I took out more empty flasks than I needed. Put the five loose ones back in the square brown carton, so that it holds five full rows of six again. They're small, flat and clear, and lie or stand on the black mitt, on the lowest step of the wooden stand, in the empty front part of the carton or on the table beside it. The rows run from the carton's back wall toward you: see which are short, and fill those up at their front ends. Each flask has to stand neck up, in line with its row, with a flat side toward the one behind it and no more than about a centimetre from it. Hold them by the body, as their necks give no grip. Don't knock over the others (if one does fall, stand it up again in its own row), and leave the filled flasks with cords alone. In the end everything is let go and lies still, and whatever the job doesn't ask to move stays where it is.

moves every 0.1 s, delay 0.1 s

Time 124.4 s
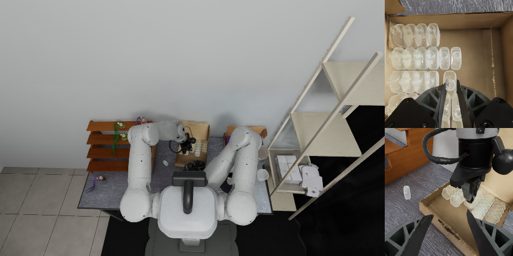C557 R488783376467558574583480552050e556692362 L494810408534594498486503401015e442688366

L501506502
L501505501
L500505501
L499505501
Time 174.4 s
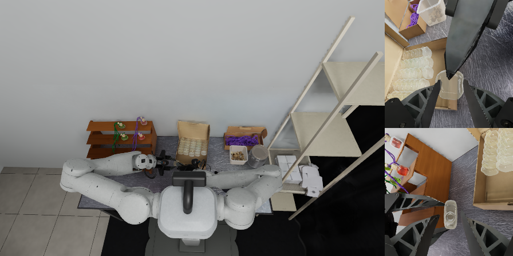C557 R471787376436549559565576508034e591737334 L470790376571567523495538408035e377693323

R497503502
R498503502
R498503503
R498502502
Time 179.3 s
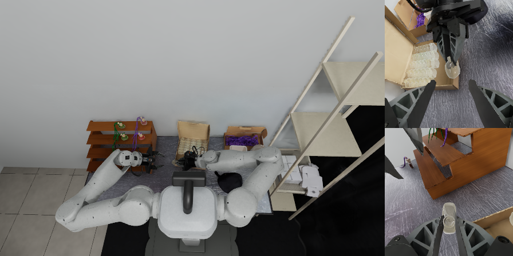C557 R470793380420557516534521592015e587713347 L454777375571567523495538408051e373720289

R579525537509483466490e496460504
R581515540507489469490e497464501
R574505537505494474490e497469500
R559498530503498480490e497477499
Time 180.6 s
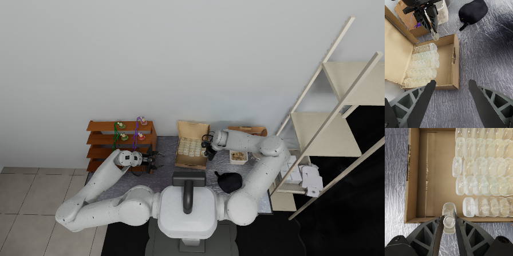C557 R515802397465593508514497599015e585693349 L454777375571567523495538408051e373720289

hold
R498505502
R496510504
R496514503
R496512502500500501490
R497511502
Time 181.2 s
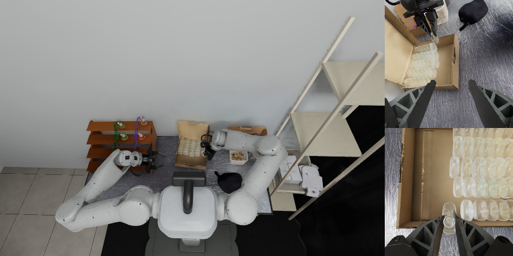C557 R513805399465593509514496599015e583695351 L454777375571567523495538408051e373720289

R498511501
R499510501
R499509501
R499509501
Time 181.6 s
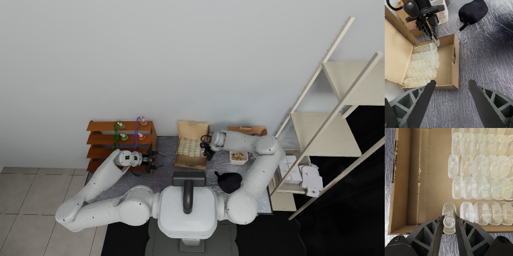C557 R513809400464593509514496599015e582697352 L454777375571567523495538408051e373720289

R499508501
R499506500
R499506500
R500506500
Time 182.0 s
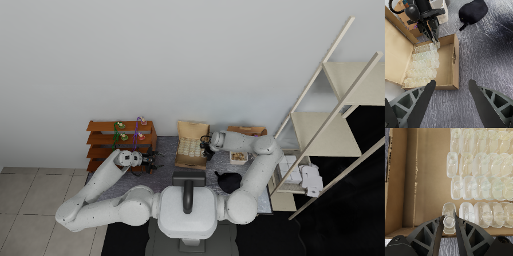C557 R512811400464593509514496599015e581699353 L454777375571567523495538408051e373720289

R500506500
R500506500
R500506499
R500505499
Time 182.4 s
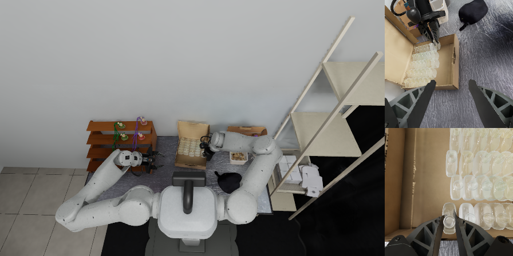C557 R512813401464593509514496599015e580700353 L454777375571567523495538408051e373720289

R500505499
R501505500
R501506500
R501506499
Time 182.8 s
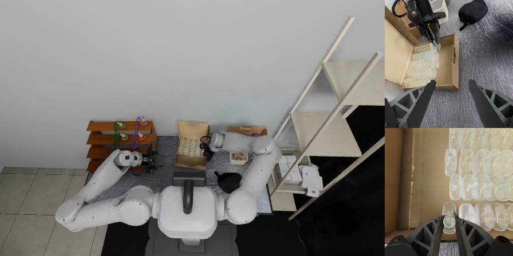C557 R512814401464593509514496599015e580701354 L454777375571567523495538408051e373720289

R500506498
R501506499
R501506499
R501504499
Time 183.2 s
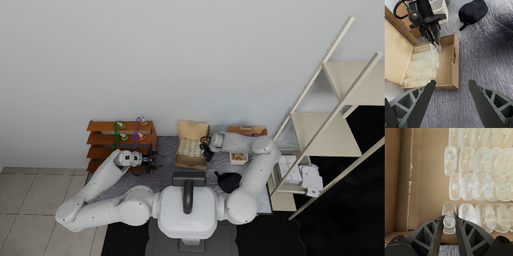C557 R512815401464593509514496599015e579702354 L454777375571567523495538408051e373720289

R501503498
R501503498
R501503499
hold
hold
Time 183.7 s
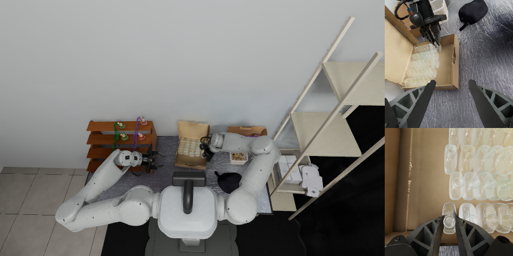C557 R512816401464593509514496599015e579702354 L454777375571567523495538408051e373720289

hold
R501501499500500500514
R501501499500500500509
R500500499500500500506
hold
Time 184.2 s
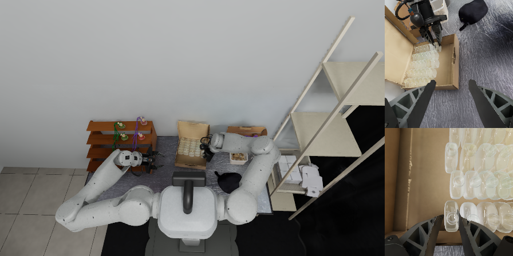C557 R512817401464593509514496599023e579702354 L454777375571567523495538408051e373720289

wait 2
R500494501
R500489501
R499485501
R499484500
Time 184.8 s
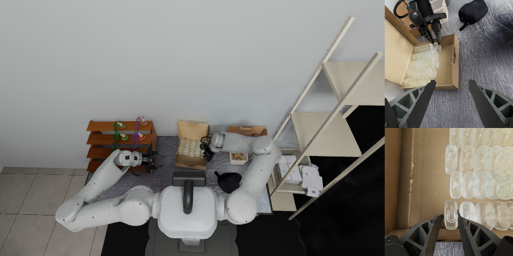C557 R513814401464593509514496599023e580701354 L454777375571567523495538408051e373720289

R499482501
R499481501
R498474489
R498468477
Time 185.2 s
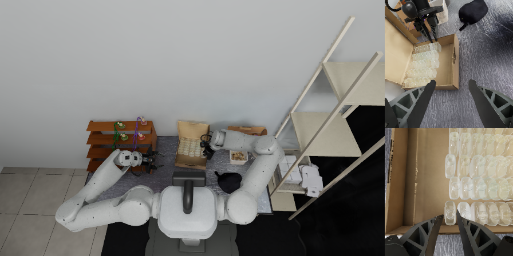C557 R513807400464593509514496599023e582697351 L454777375571567523495538408051e373720289

R498464472
R498464472
R498465472
R498465471
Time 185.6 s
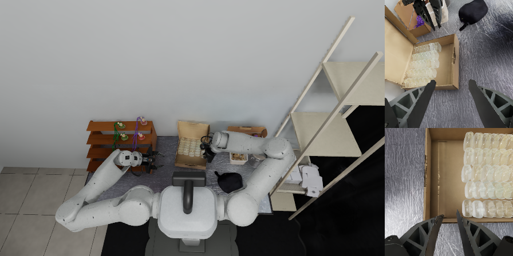C557 R512794389464593509515497599023e589690345 L454777375571567523495538408051e373720289

R498478483
R498491496
hold
hold
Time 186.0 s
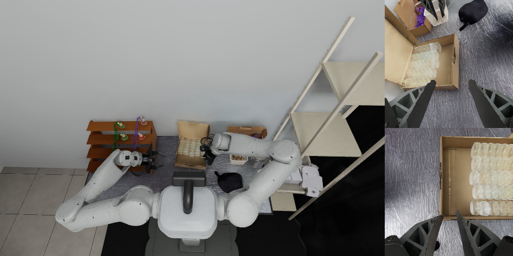C557 R512787384464593509514496599023e593686340 L454777375571567523495538408051e373720289

hold
hold
hold
hold
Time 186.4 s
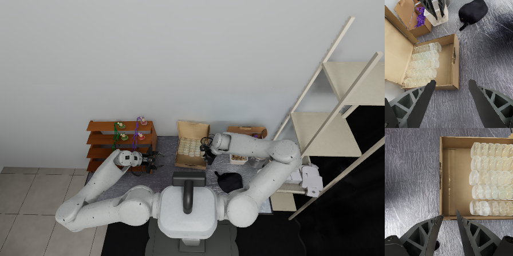C557 R512787384464593509514496599023e593686340 L454777375571567523495538408051e373720289

hold
hold
hold
hold
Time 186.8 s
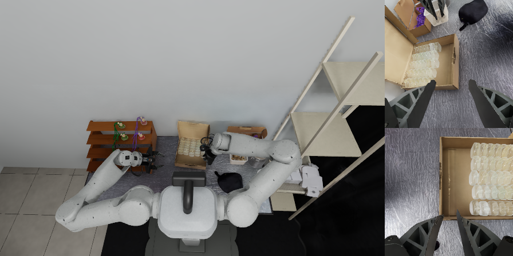C557 R512787384464593509514496599023e593686340 L454777375571567523495538408051e373720289

hold
hold
hold
hold
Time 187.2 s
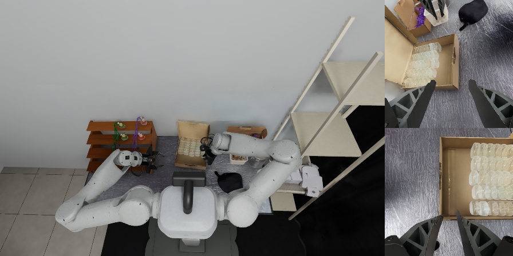C557 R512787384464593509514496599023e593686340 L454777375571567523495538408051e373720289

done
